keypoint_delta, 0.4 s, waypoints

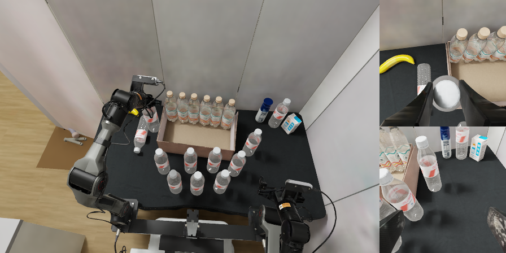R 330 821 254, 9 54 83, 98 8 -16, 100. L -184 698 561, 10 78 61, 99 0 -16, 32. Camera 1057, 0 85 53, 100 0 0

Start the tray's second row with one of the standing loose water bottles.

L575538538499484512563485509
